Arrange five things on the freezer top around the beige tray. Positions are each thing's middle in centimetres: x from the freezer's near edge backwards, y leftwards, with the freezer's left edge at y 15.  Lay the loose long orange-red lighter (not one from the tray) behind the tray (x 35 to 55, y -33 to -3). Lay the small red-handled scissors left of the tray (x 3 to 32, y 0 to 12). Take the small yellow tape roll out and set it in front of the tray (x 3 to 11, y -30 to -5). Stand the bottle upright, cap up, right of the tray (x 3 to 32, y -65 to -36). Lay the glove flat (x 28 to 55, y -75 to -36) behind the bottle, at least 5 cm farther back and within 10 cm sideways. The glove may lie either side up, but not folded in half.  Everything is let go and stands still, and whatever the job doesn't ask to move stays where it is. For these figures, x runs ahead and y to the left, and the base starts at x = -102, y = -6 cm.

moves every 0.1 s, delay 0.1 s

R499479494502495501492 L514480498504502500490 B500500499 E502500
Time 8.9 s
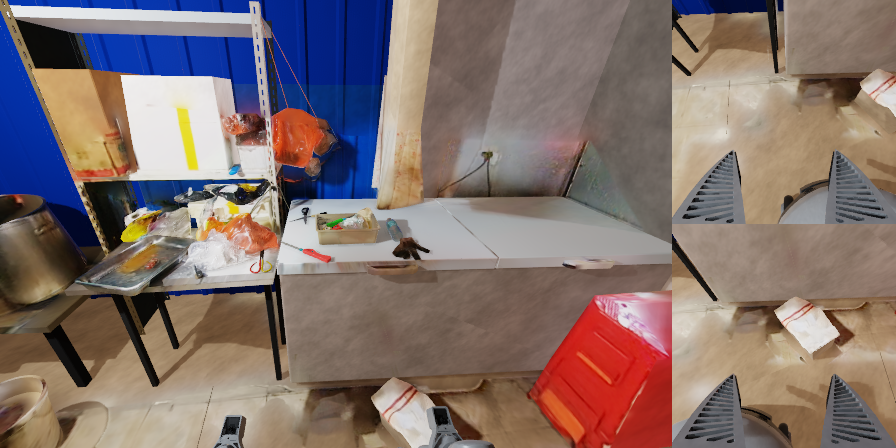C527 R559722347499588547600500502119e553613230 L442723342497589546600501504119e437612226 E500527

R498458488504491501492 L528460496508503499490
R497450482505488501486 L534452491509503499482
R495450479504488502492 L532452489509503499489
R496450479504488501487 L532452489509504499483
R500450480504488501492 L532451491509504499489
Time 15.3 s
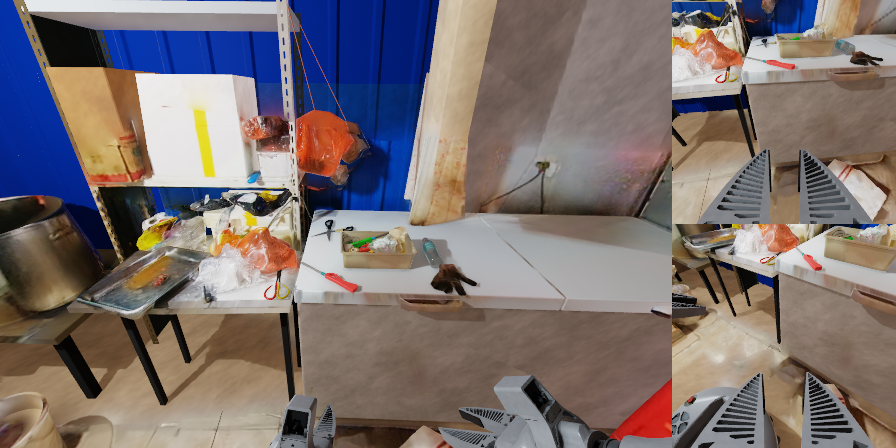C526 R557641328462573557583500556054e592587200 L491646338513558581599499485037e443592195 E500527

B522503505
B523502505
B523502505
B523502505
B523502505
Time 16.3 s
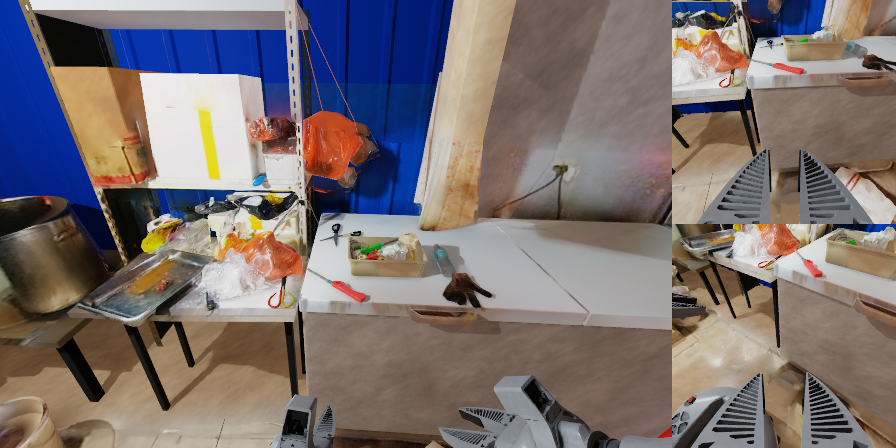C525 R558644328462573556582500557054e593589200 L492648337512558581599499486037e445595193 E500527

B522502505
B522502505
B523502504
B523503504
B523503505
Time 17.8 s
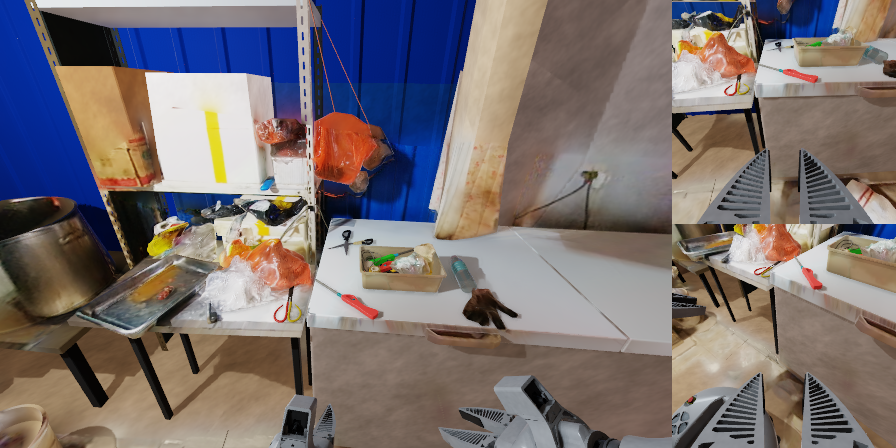C527 R557646326462573557583500556054e591592198 L491651336513558581599499485037e442597193 E500527

B523503505
B523502505
B523502504
B523502504
B523502505
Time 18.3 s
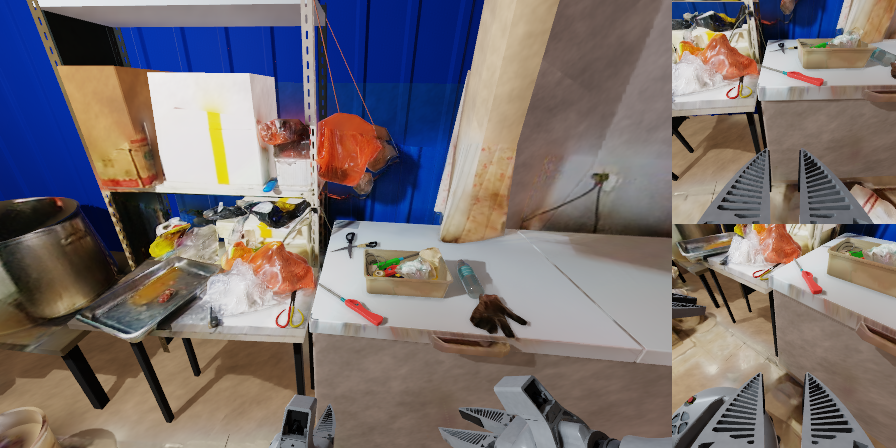C526 R557647329462573556582500557054e592592201 L491651338512558581599499486037e443598194 E500527

B523502505
B523502505
B523502505
B523502505
B522503505
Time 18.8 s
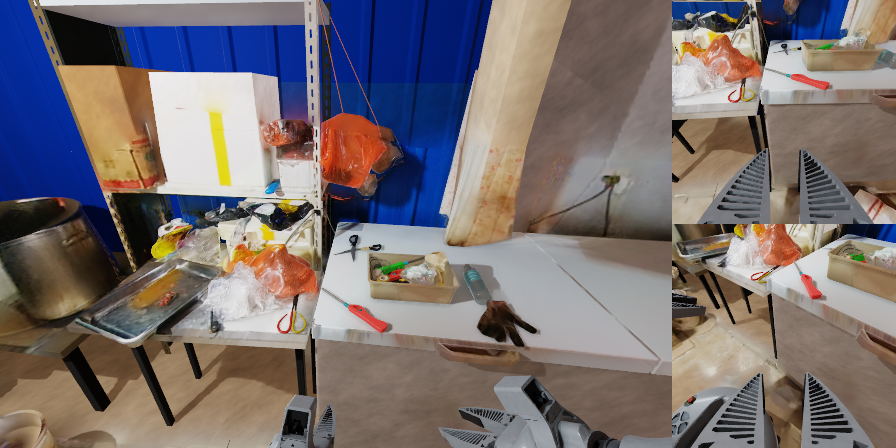C526 R557644327462573556583500556054e592590199 L491649336512558581599499485037e443595193 E500527

B522503505
B522503505
B523502505
B523502505
B523502505
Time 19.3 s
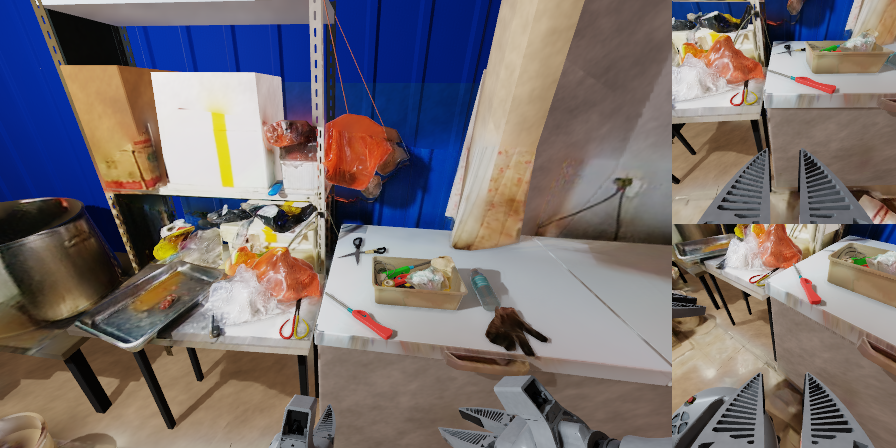C526 R559644327462573557583500555054e592590199 L493649337513558581599499484037e443595194 E500527

B523502505
B523502504
B523502504
B523502505
B523502505
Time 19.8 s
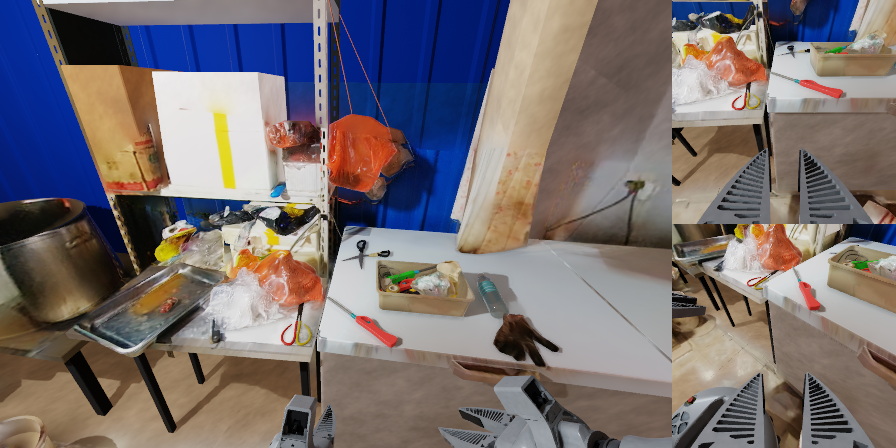C526 R559645327462573556583500556054e594591199 L493650336512558581599499485037e445596193 E500527

B523502505
B523502505
B523502505
B523502505
B522502505
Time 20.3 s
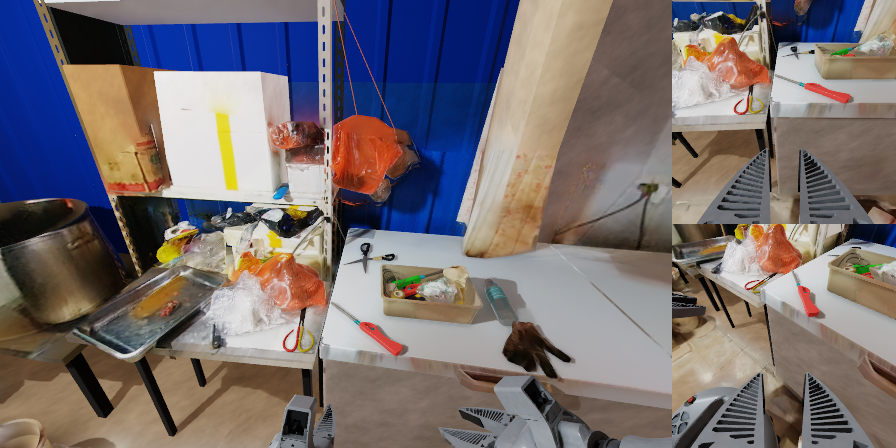C526 R559642326461573556582500557054e594588198 L492647335512558581599499486037e445593191 E500527

B522503505
B522503505
B523503505
B523502505
B523502505
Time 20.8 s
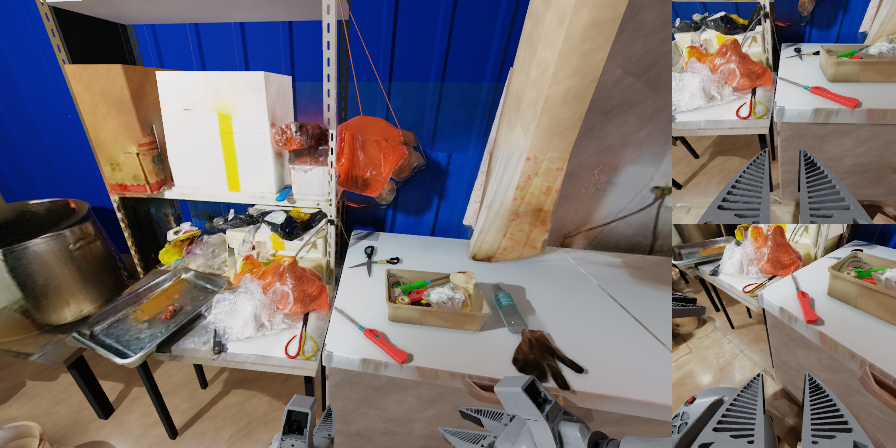C527 R558648328462573556582500557054e593593200 L492652337512558581599499486037e444599193 E500527

B523502505
B523502505
B523502505
B523502505
B523502504
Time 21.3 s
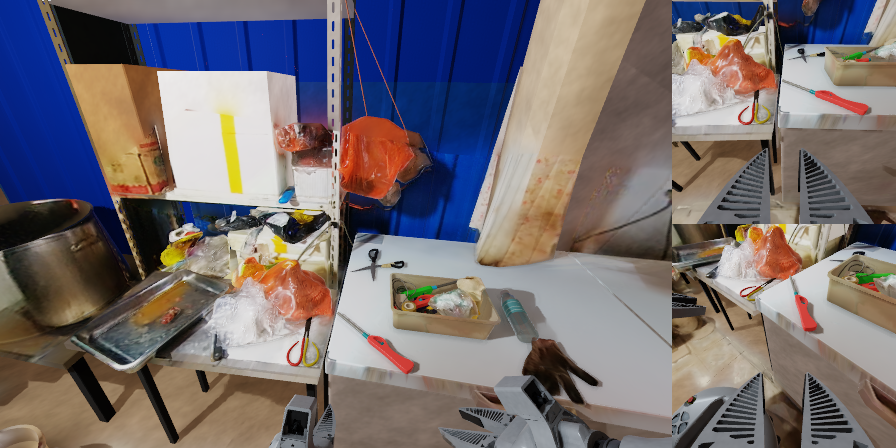C525 R557648326462573557583500556054e590593197 L491652335513558581599499485037e441599192 E500527

B523502504
B523502505
B523502505
B523502505
B523502505
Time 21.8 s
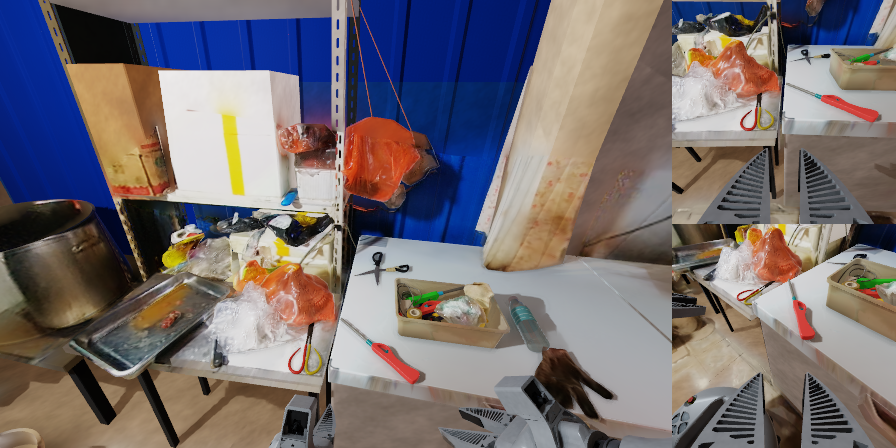C526 R558646328462573556583500556054e592592200 L492651337512558581599499486037e444597194 E500527

B523502505
B523502505
B523502505
B523502505
B523502505
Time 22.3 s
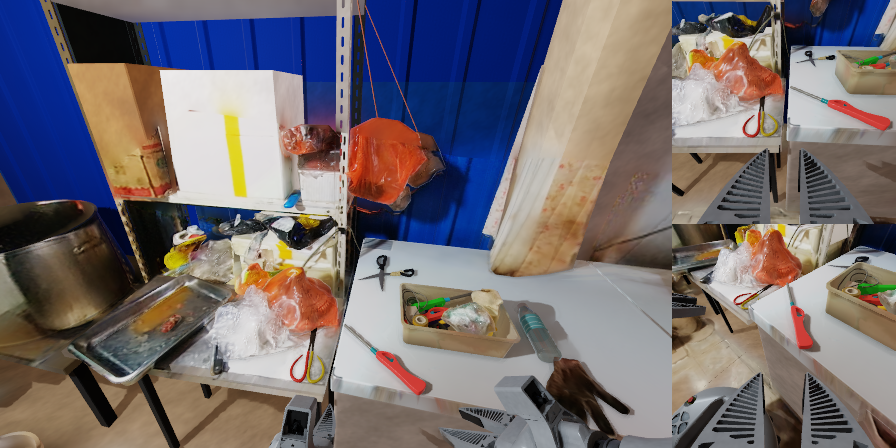C526 R558643328462573556583500556054e592588200 L492647337512558581599499485037e444594193 E500527

B522502505
B522502505
B522502505
B523502504
B523502504
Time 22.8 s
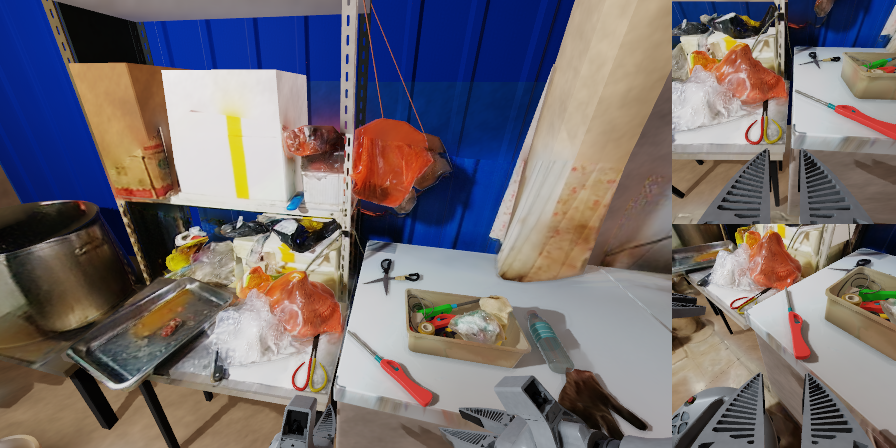C526 R558645328462573556583500556054e593591200 L492650337512558581599499485037e444596194 E500527

B523502505
B523502505
B523502505
B523502505
B523502505
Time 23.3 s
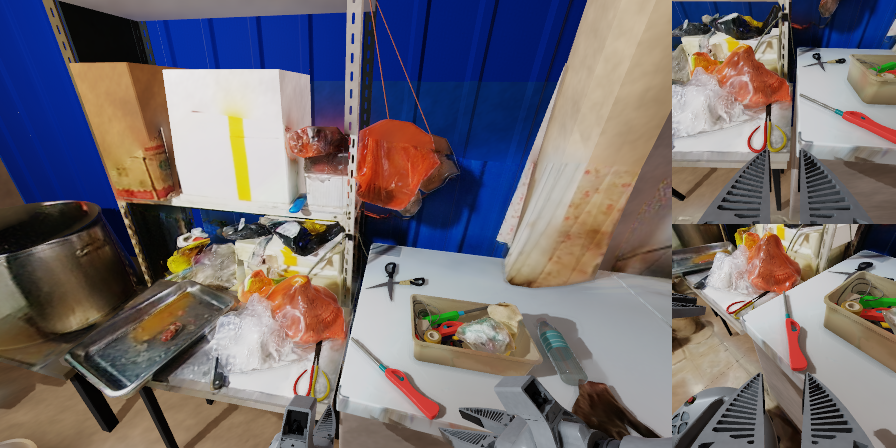C526 R556647329463573557583500555054e589593200 L490652339513558581599499484037e440598196 E500527

B523502505
B523502505
B523502505
B523502505
B523502505
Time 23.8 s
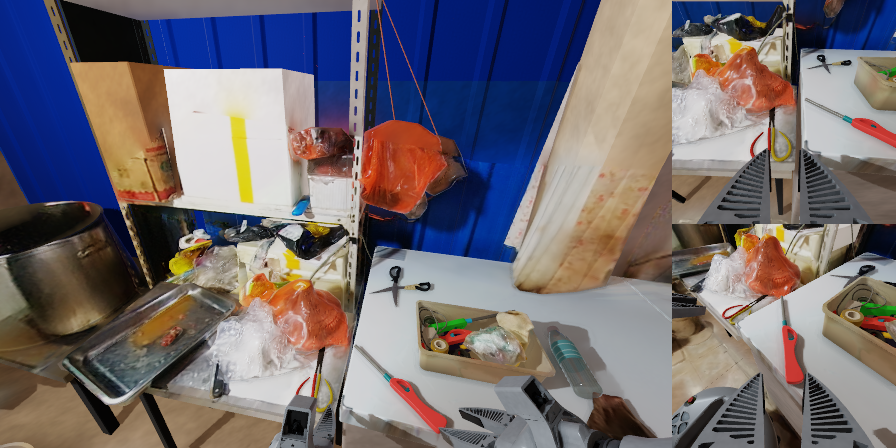C525 R560642328462573556583500556054e595588200 L494647337512558581599499486037e446593194 E500527

B523502505
B523502505
B523502505
B523502505
B523502505
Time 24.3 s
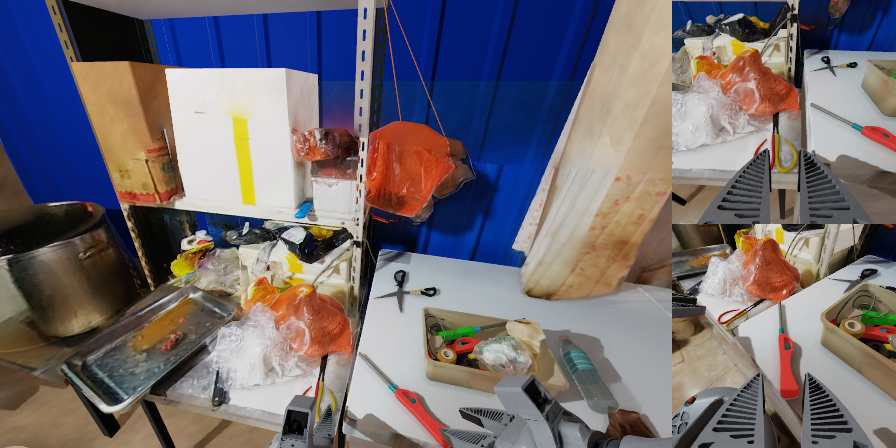C526 R557646328462573556583500556054e592592200 L491651337512558581599499485037e443597194 E500527

B523502505
B523502505
B522502505
B523502505
B517501503
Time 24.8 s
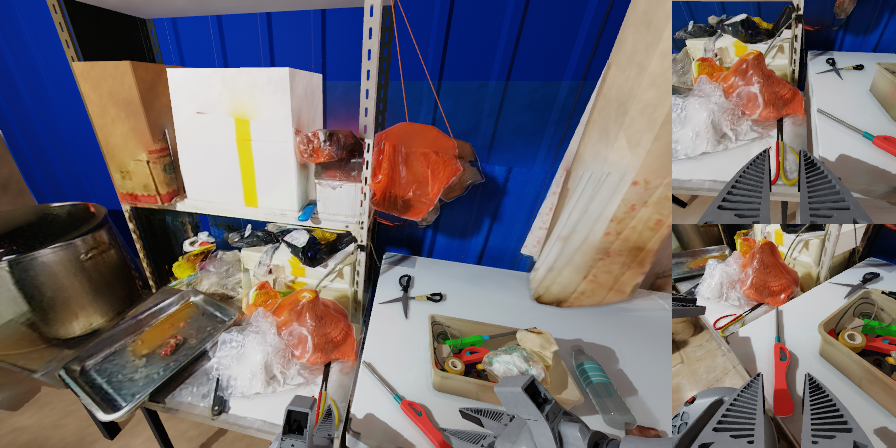C526 R562645330462573557583500556054e596590201 L496649339513558581599499485037e447596196 E500527

B513501502
B508501501
hold
hold
hold
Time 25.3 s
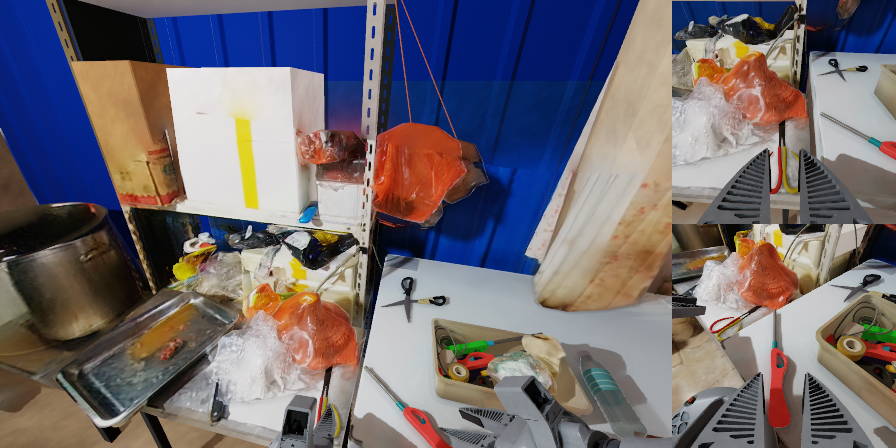C526 R563649326461573556582500557054e599595200 L497653335512558581599499486037e449600191 E500527

hold
R494508504499500500500e503504508
R483526511496499499500e512511526
R478542512492498496500e519515541
R489536510493498493500e518512538
R500516507497499495500e510505521
R502503503
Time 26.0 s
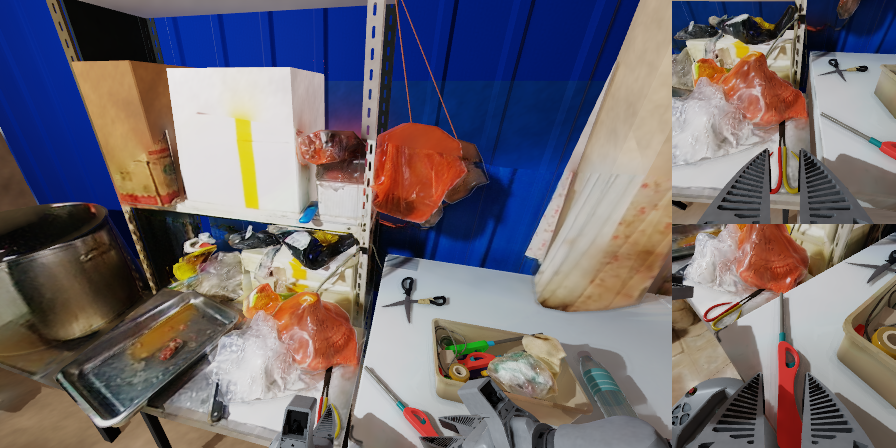C526 R556662329465580549581500558054e603599210 L497653335512558581599499486037e449600191 E500527

hold
hold
hold
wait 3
R499502500
R499503500
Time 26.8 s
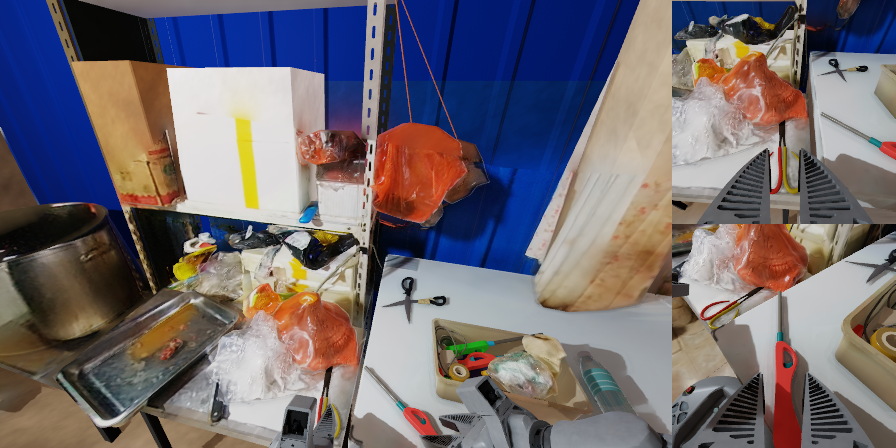C526 R556663329465580549581500558054e604599211 L497653335512558581599499486037e449600191 E500527

R500503500
hold
R499502501
R499503500
R500502500e506496499
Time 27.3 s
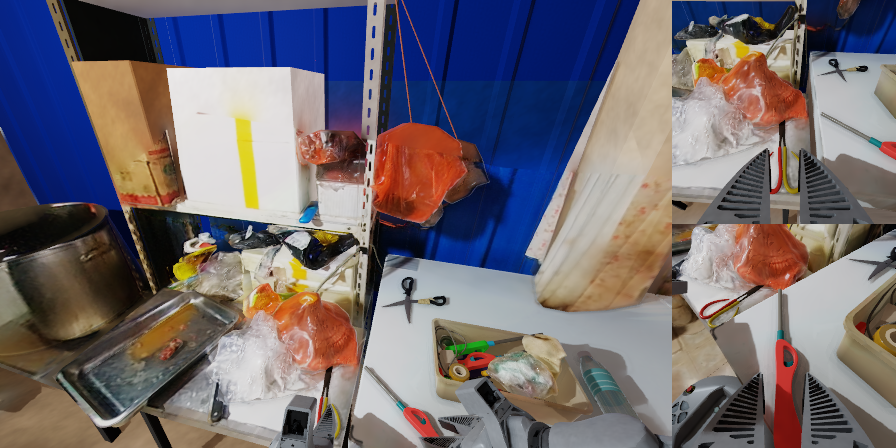C526 R556664329465580549581500558054e604599211 L497653335512558581599499486037e449600191 E500527

R500502500e507495499
R501502500
R501502501
R500502500
hold
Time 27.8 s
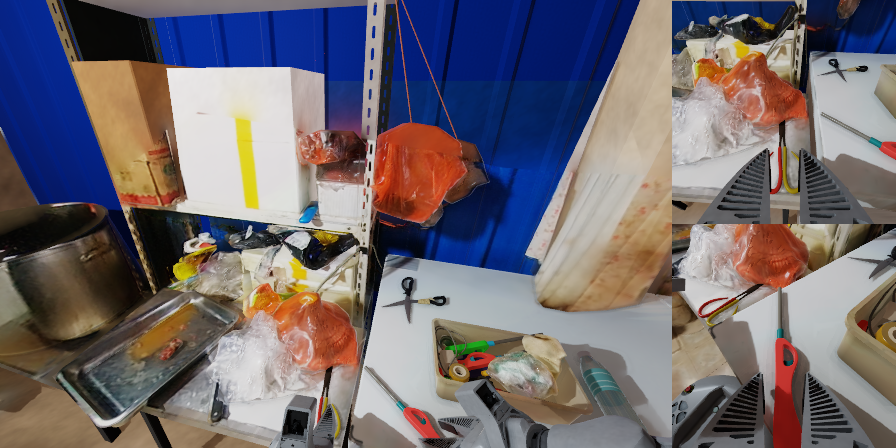C526 R556665329465580549581500558054e605598211 L497653335512558581599499486037e449600191 E500527

R499502500
R499503500
R500503500
R500502500
R500503500e506496499
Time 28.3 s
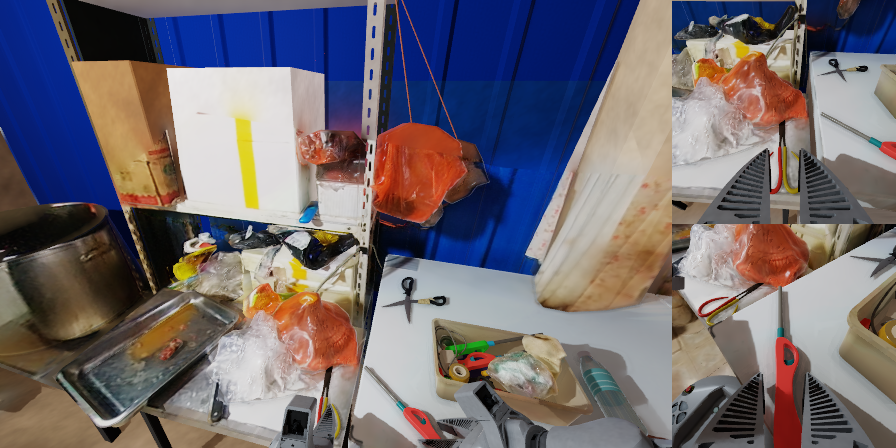C526 R556666329465580549581501558054e606598211 L497653335512558581599499486037e449600191 E500527

R500503500e506496500
R500503499
R499503499
R498503499
R498503500
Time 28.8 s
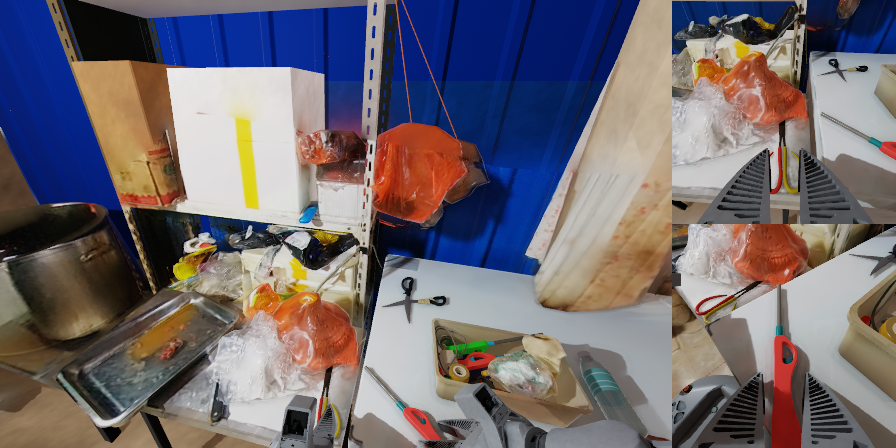C526 R556667329465580549581500558054e607597211 L497653335512558581599499486037e449600191 E500527

R500500500
R500500500
hold
hold
R500500500500500500493
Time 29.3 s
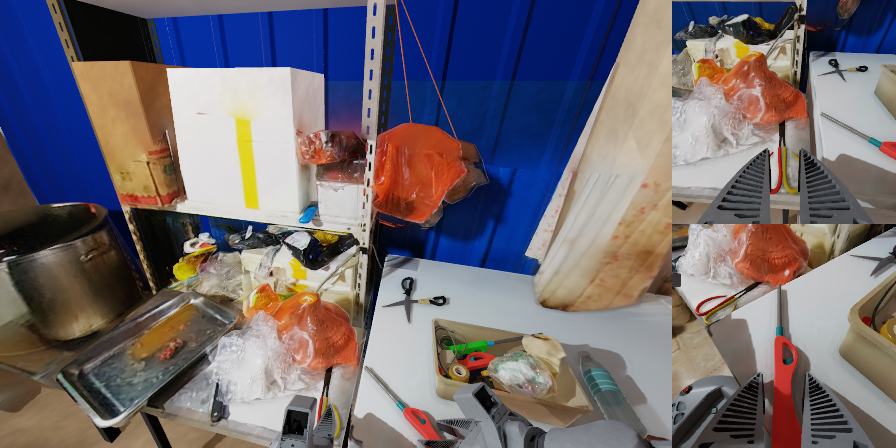C526 R556667330465580549581500558054e607597211 L497653335512558581599499486037e449600191 E500527

R500500500500500500493
R500500500500500500486
R500500500500500500486
R500500500500500500486
R500500500500500500486
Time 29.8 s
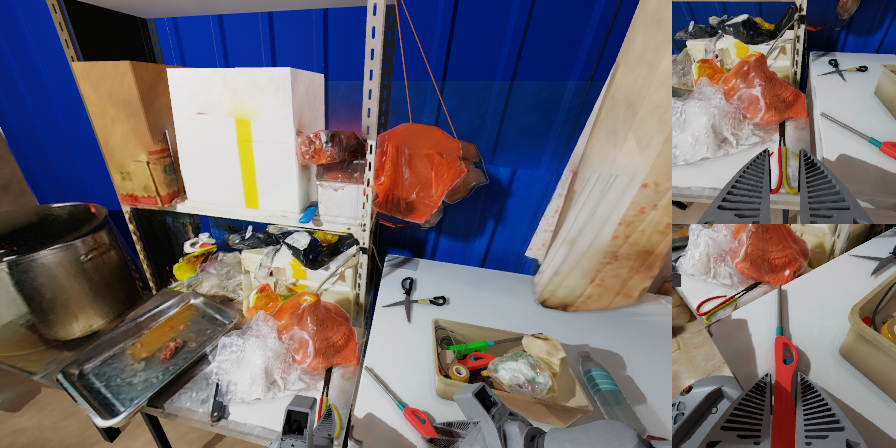C526 R556667330465580549581500558028e607597211 L497653335512558581599499486037e449600191 E500527

R500500500500500500486
R500500500500500500486
R500500500500500500493
R500500500500500500493
R505477507501500501493
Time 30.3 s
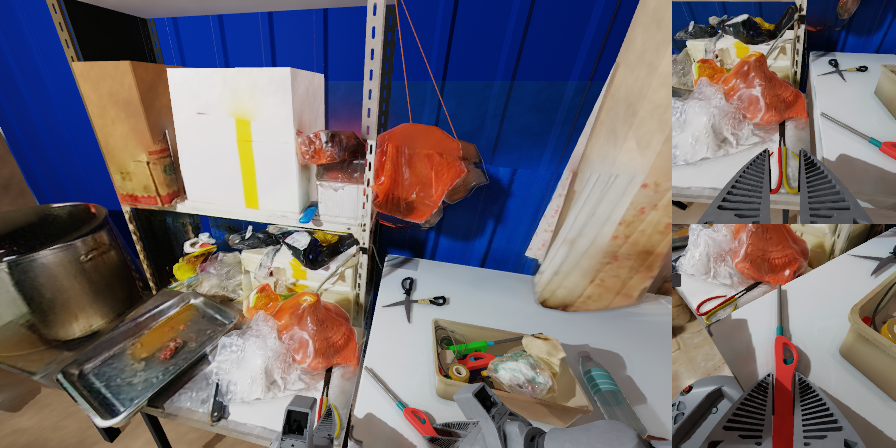C526 R556667330465580549581500558026e607597213 L497653335512558581599499486037e449600191 E500527

R511454515502500502490
R515443523504501502490
R514444524504502501490
R519449531504506501490
R524453538504510501490e524493543
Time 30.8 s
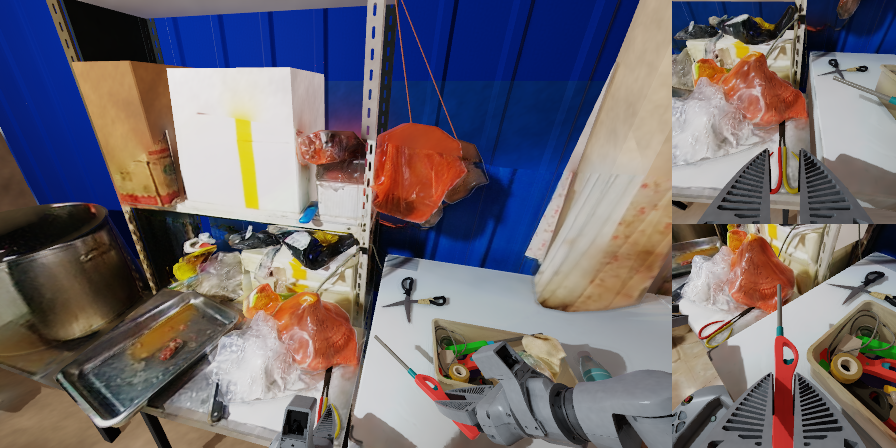C526 R562643339464577553583501555026e611598224 L497653335512558581599499486037e449600191 E500527

R533459544504513500490
R540460549504516500490e531480543
R545457555505519499490e524484547
R546455558505520499490e520484547
R544455558505519500490e521477542
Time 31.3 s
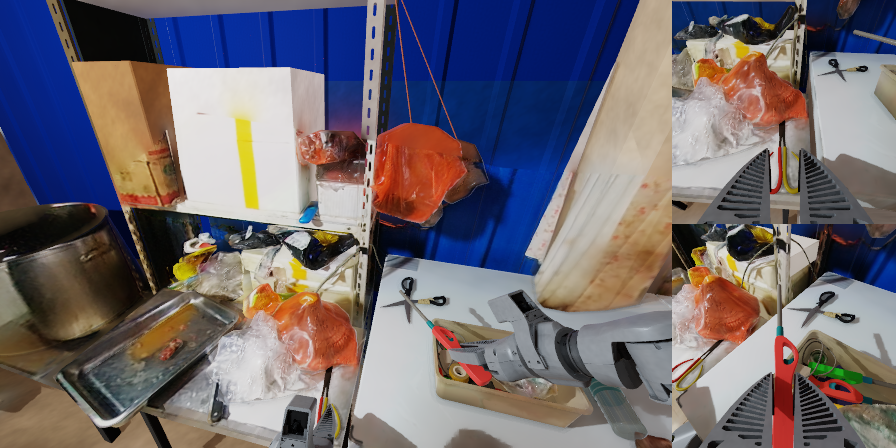C526 R576628359477574563594500534026e620592242 L497653335512558581599499486037e449600191 E500527

R541458555505518500490
R538461550505517500490
R535462547505516500490e525458524
R522474529503510500490e520467512
R512488511501504499490
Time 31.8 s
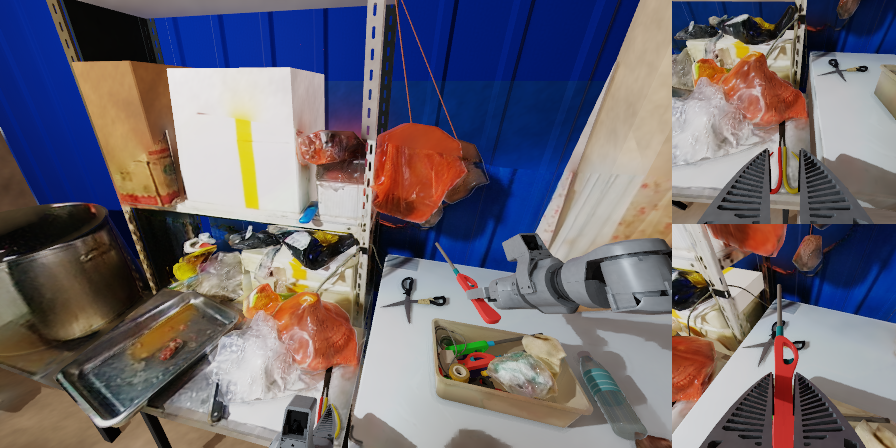C526 R591611381494569572600500509026e628581256 L497653335512558581599499486037e449600191 E500527

R502498502
hold
hold
hold
hold
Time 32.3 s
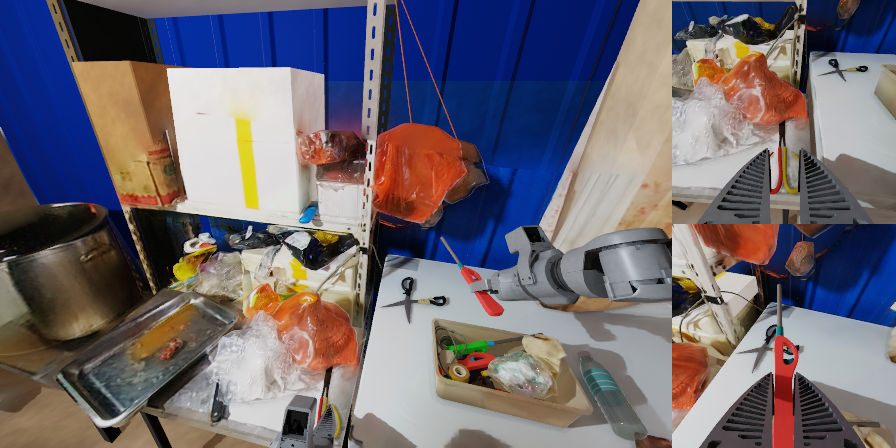C526 R592611382494570572600500508026e629579257 L497653335512558581599499486037e449600191 E500527

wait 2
R506502504500502500490e498504501
R521507515501506502490e493510505
R540515528502511503490e487518511
R551528537500515504490e480524519
R552541541499516505490e473527529
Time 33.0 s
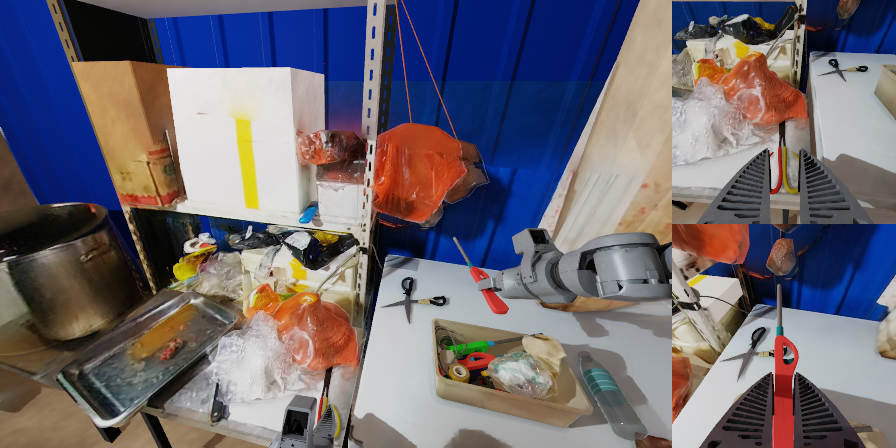C526 R605619391502570571600503494026e624584262 L497653335512558581599499486037e449600191 E500527

R545548542498515505490e468526535
R529559538495513504490e463522541
R512560534493509502490e461516545
R497553531493505500490e462509544
R487543526493502499490e466503539
